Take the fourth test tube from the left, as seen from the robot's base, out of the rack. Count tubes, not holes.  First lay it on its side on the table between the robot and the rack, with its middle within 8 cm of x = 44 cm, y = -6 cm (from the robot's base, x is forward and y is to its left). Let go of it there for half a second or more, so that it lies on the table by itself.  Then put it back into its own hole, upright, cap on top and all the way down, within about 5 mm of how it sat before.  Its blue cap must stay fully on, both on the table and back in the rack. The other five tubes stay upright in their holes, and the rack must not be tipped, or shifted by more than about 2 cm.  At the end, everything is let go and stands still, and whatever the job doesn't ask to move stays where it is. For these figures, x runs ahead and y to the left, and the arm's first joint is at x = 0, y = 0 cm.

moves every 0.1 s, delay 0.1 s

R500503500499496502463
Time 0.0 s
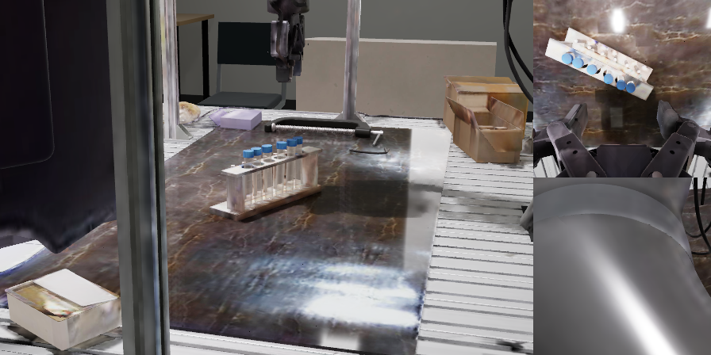C517 R509560591502600500474500404078e600436566

R499506499499492505464
R499509499498488507465
R499509497497485509480
R501511499497485510494
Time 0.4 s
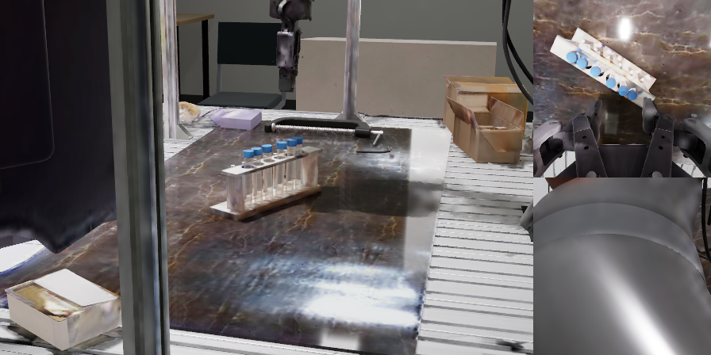C517 R508564591492600497491496400042e603435566

R502511499497486509500
R501511499497486509500
R500511499497485509500
R501511500497485509500
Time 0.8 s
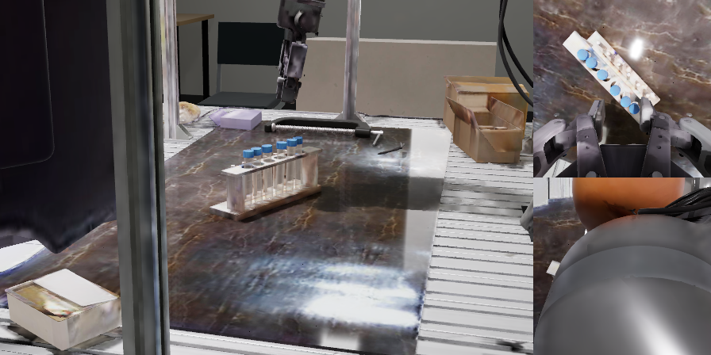C517 R507569590480597489516492402041e608433568

R501511500497486509500
R501512500497487509500
R501511500497487508500
R502508501498492505500
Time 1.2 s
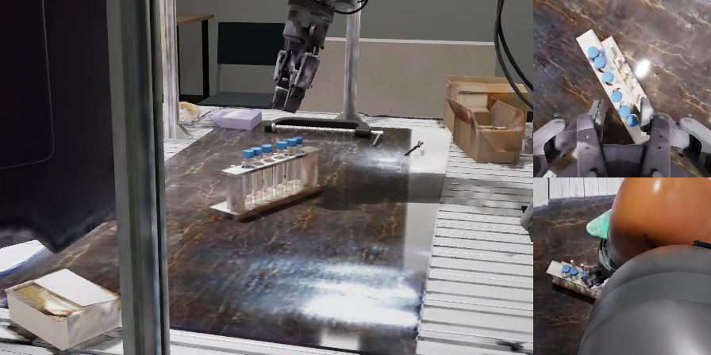C517 R507572589471594480538492408041e609433571

R501509501498493504500
R500509499498490506500
R501510500497491506500
R502507500498496503500
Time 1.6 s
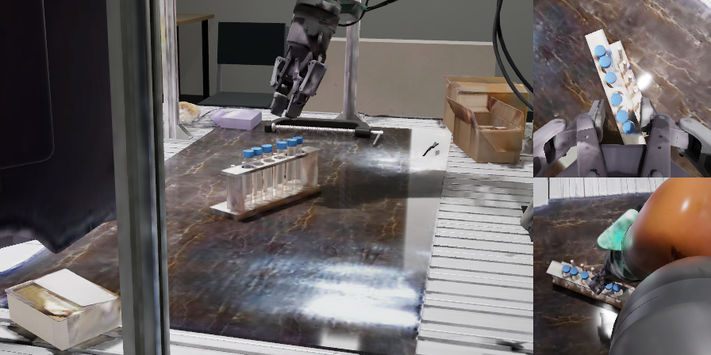C517 R507575589466590474550494414041e609434575

R501507500499496502500
R499506498499493504500
R500507500498493504500
R501507500498494503500
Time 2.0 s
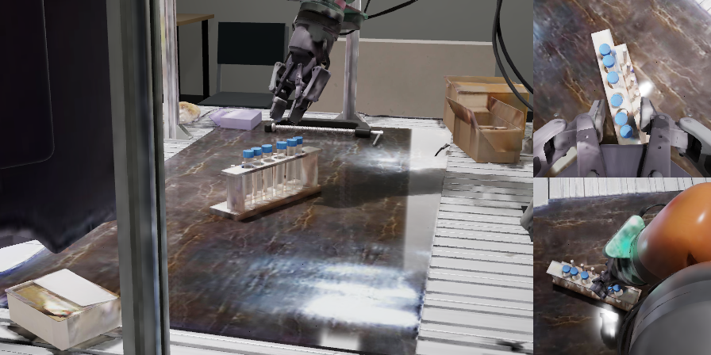C517 R507577589464588470558495418041e608435578

R500506499498496502500
R499505499498496502500
R499504499499495503500
R500504500499496503500
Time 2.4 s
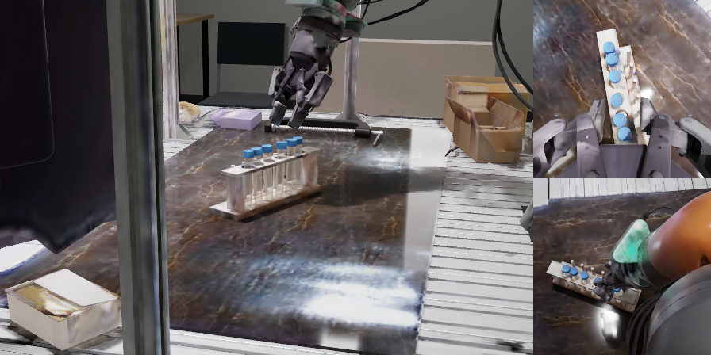C517 R507579589463586466563496423041e607436582

R500504499499496502500
R500504499499497501500
R499503499499497502500
R499503499499497502500
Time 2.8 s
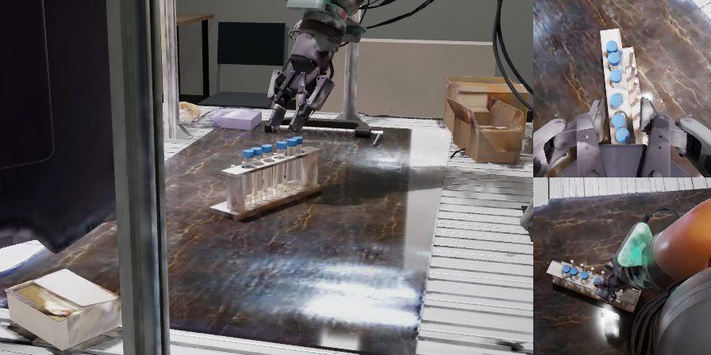C517 R506580589462585463567498426041e607437585

R500504499499497502500
R500503499499497501500
R500503499499498501500
R500503500499497502500
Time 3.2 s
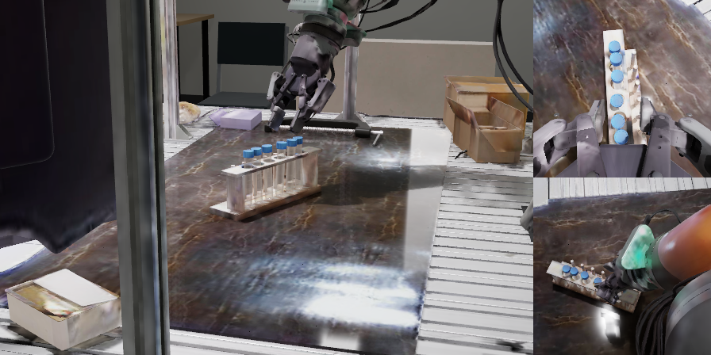C517 R507581589462584461570499429041e606438587

R500503499499497502500
R500503499499497502500
R499503499499496502500
R499503500499497501500
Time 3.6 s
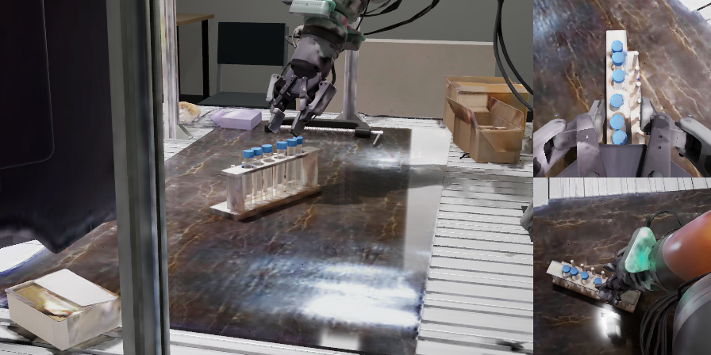C517 R507582589461582459574501433041e606439589

R499502500
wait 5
R501502498
R501504496500499500500
R501506495
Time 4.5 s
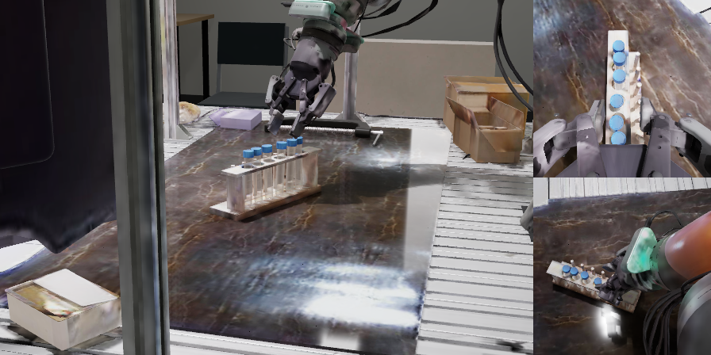C517 R507583588462582457575500434041e605440591

R501506496499499500500
R501505496
R500504497
R499504497500499500500
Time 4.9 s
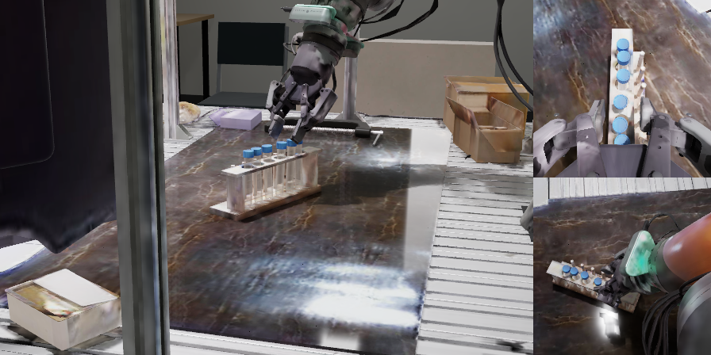C517 R507585587462582456576500435041e604441592

R499504497
R499504497
R499503498
R499503498
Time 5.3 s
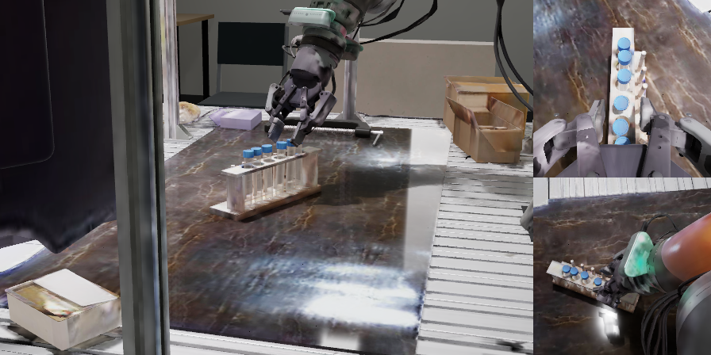C517 R507586587463582456576500435041e603441592

R500503497
R499503497
R499502497
R499502497
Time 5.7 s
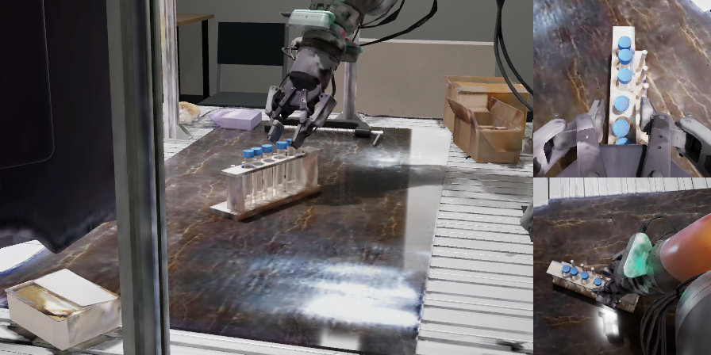C517 R507587586463582456576500435041e603441593

R499502498
R499503497
R499503497
R499503497
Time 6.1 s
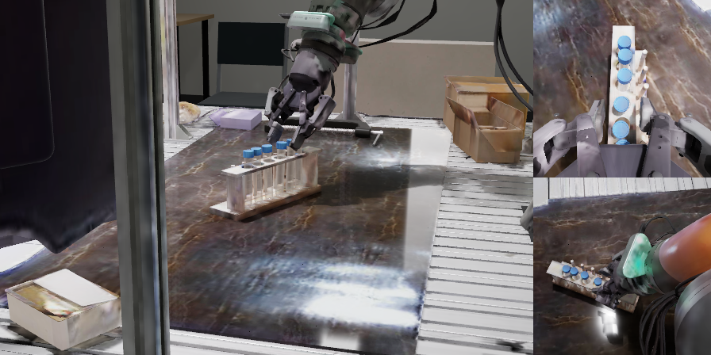C517 R506588586463582456576500435041e602442593

R499503497
R499503497
R499502498
hold
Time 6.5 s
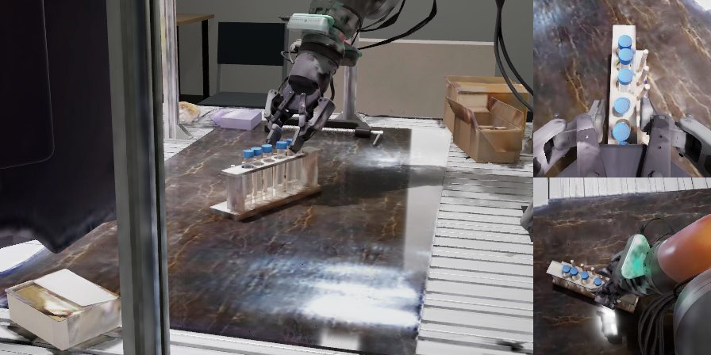C517 R506588585463582456576500435041e602442594

hold
hold
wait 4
R500500499500500500460
R500500499500500500460
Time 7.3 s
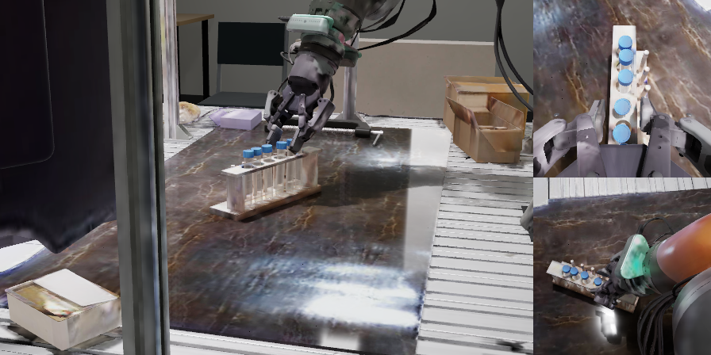C517 R506588585463582456576500435041e602442594

R500500499500500500460
R500500499500500500474
R500500499500500500481
R500500499500500500481
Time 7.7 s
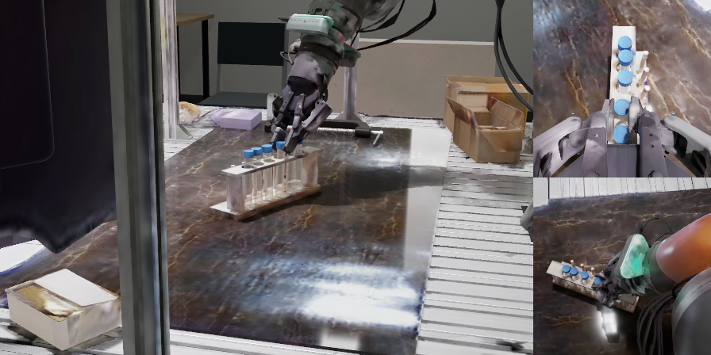C517 R506588585463582456576500435018e602442593

R501500500500500500481
hold
R499497500501500499490
R498493501502500498490
R497487501503499497490
R495483502503499497490
R495481503
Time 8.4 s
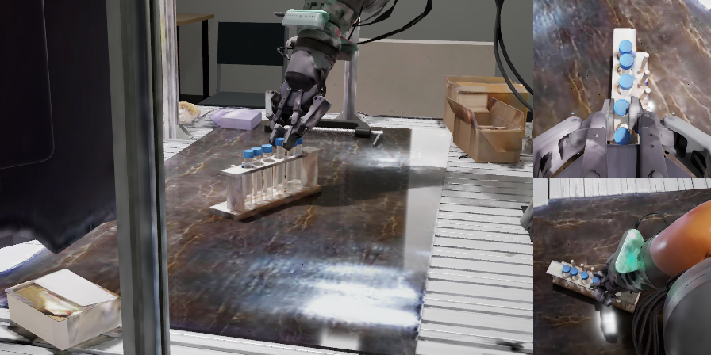C517 R505585584466584458576498436018e602441590

R498480503
R500480504
R500480503
R499480503
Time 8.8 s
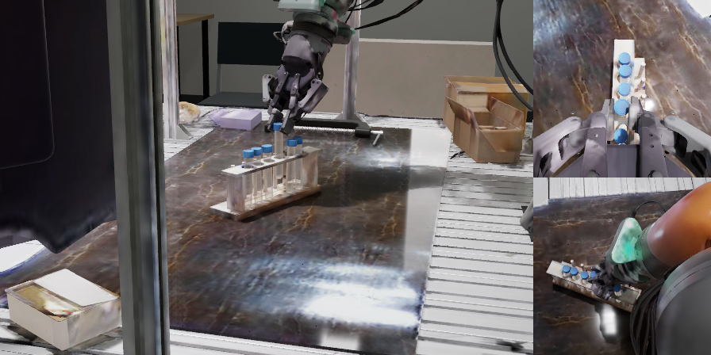C517 R504578584467584458577498436018e604439586

R500481503
R499480504
R500480504
R499480504
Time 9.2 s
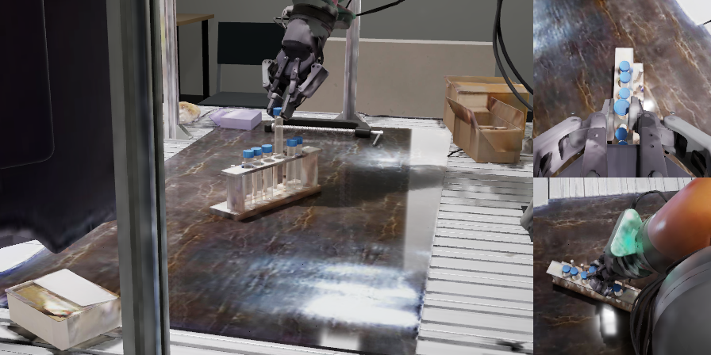C517 R504571584467584458577498436018e607437583

R500481503
R505483501
R511485499
R515492499
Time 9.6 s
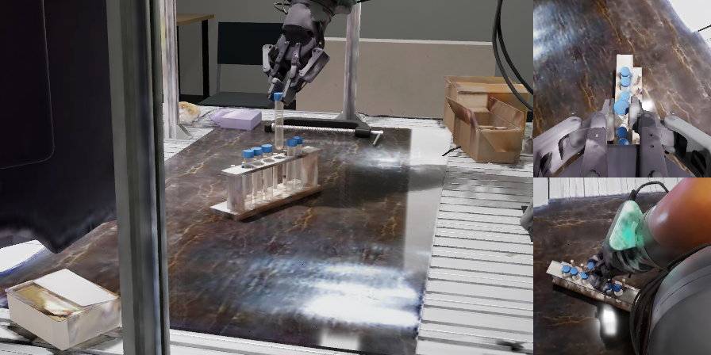C517 R506565583467585458577499436018e610435580

R515498500
R513500501
R512503502503500499490
R513505502506499497490
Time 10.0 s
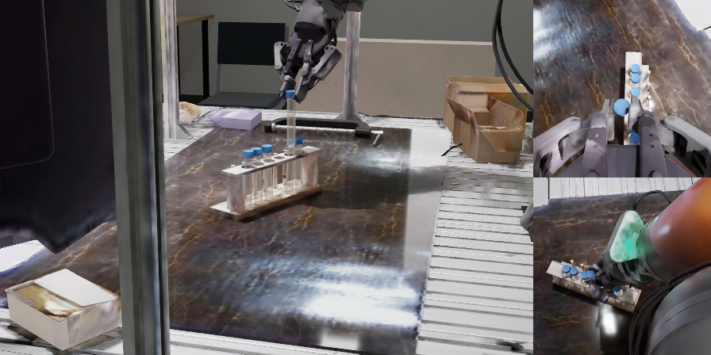C517 R511565583467585459577499436018e613434577

R511505501507499497490
R509505500509498497490
R511508500512497495490
R509506498510496496490
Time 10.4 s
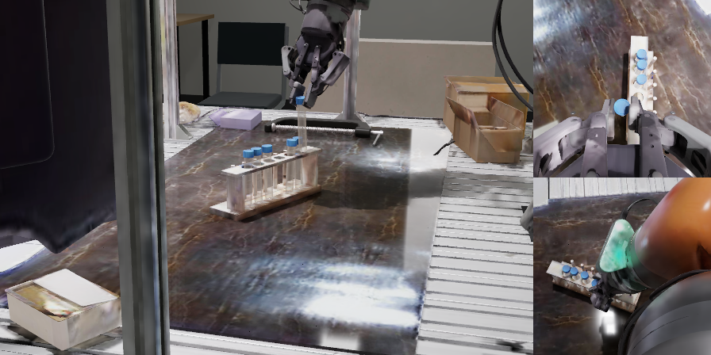C517 R516569583474592470578502438018e615433573

R507506498510496496490
R509509500512496494490
R507507497511496495490
R506508497511496496490
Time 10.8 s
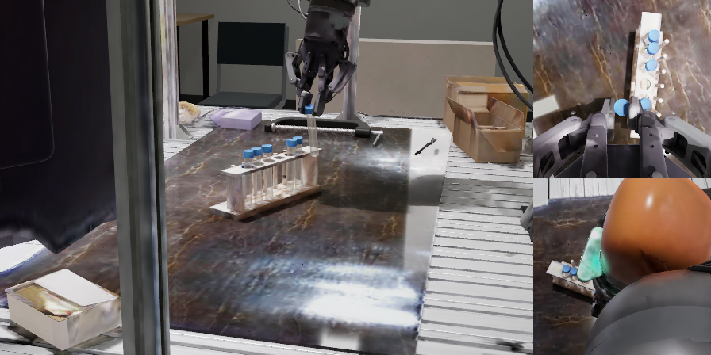C517 R519572583482597483582505443018e615432569

R507510499512496495490
R506508497510496496490
R505509496510496496490
R508512498512496494490
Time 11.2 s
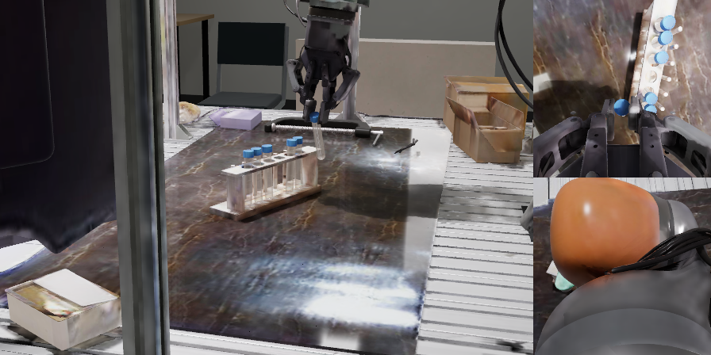C517 R522576583488599498584509447018e614432567

R506511496510496495490
R506512496510495494490
R507513499512496494490
R505512497509496495490
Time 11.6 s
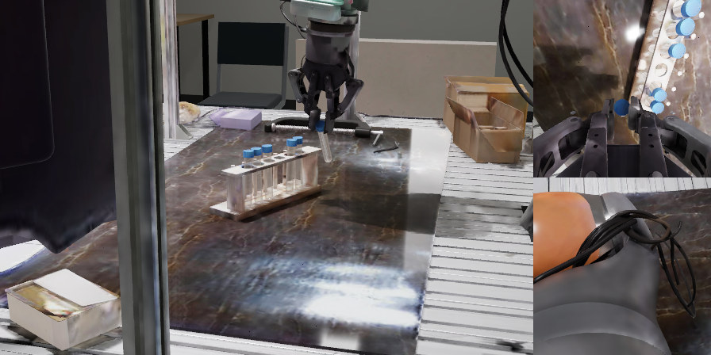C517 R524580583496599514587511453018e609433565

R506512497509496494490
R508514501512497493490
R505513497510496494490
R505513497510496494490
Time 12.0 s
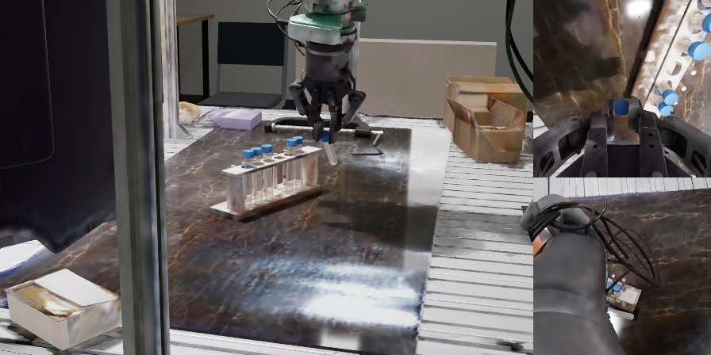C517 R526585582502596527590510458018e601435563

R505513501512496494490
R504513498510496495490
R505514498510496494490
R505514501512496494490
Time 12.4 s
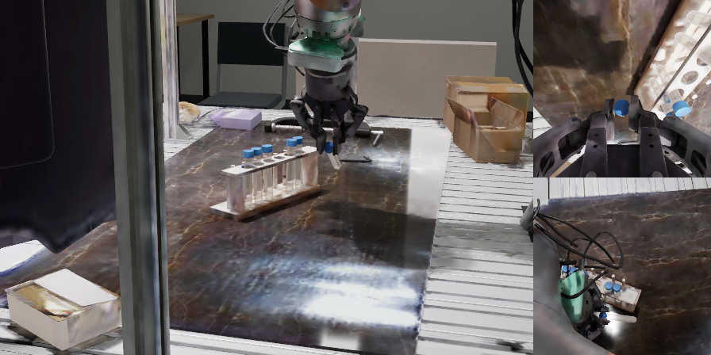C517 R528589583507590542593510464018e592438560

R504514499510496494490
R505514499511497494490
R504514501513497494490
R504514499510496494490
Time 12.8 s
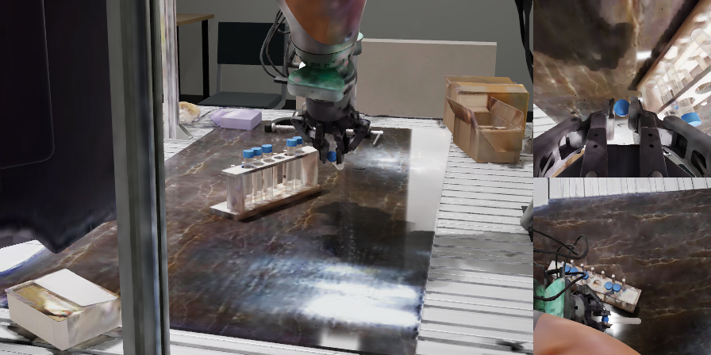C517 R529594583511582557595508470018e581444554

R504514499510496494490
R503513502512497494490
R503514499511497494490
R503513500510497495490
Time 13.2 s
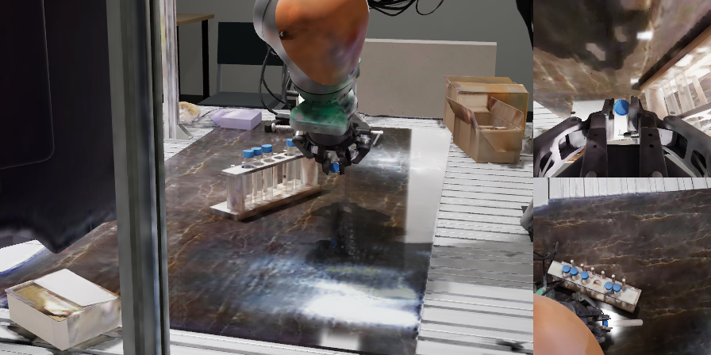C517 R530598582514572568597505475018e570452547

R502512502510497495490
R502511501509497495490
R502510501508498496490
R502508501506499497490
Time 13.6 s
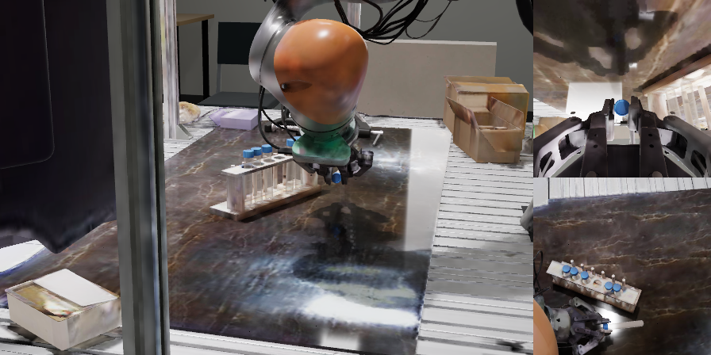C517 R531602582516562577598502479018e562460540

R501508502505499498490
R500507503504499499490
R501506502504499498490
R501504502504499498490
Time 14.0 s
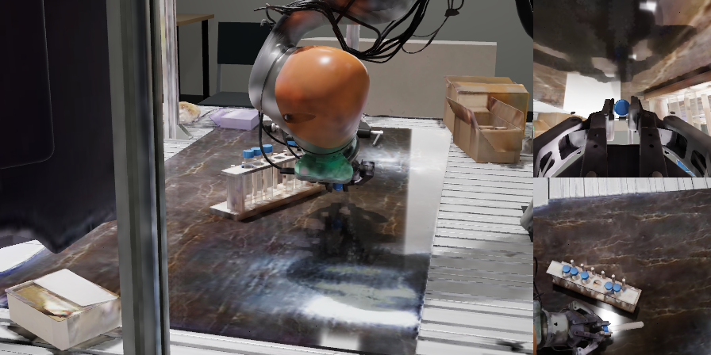C517 R532605582516558580598500480018e558465536

R500504502503499499490
R500503502
R500502502
R499502502
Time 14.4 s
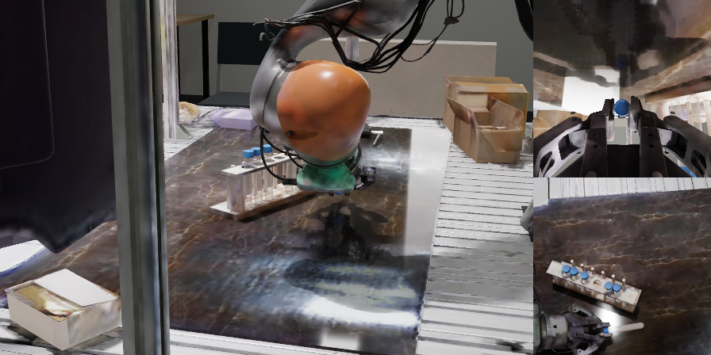C517 R532607582516556581598499481018e557467534

R499503502
R499503502
R499502502
R499501502
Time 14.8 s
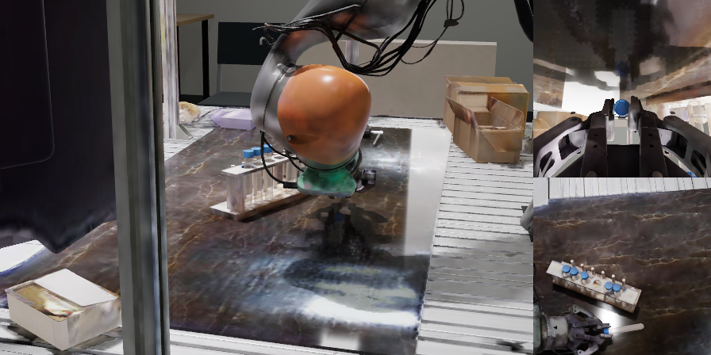C517 R533608582516556581598499481018e556468534

R499501502
R499502502
R499502502
R499502502
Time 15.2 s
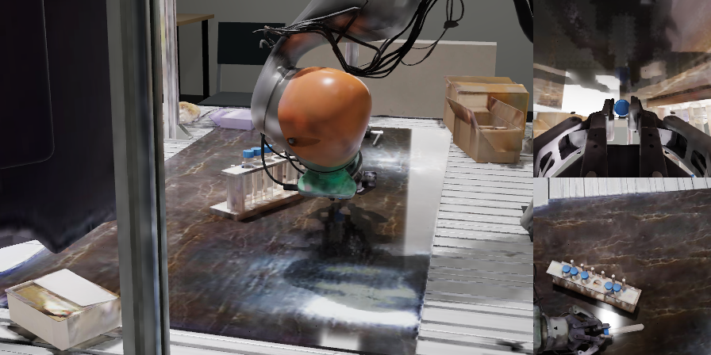C517 R533609582516556581598499481018e556469534

R498502502
R498502502
R499502502
R499501502
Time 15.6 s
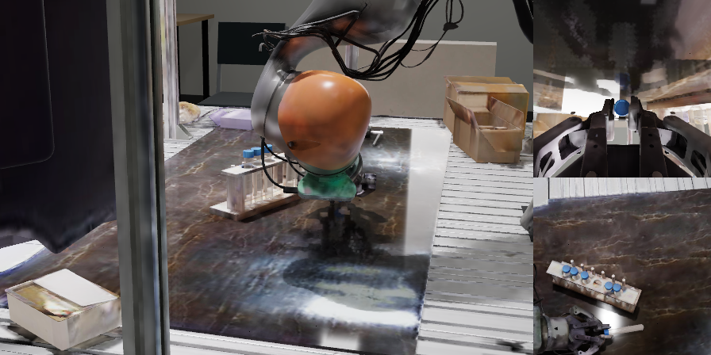C517 R533610582516556581598499481018e555470533

R499500502
R499500502
R499500502
R499500502
R499499502
R499499501
hold
R499500501
R500501501
R500502501
R500503501
R499503501
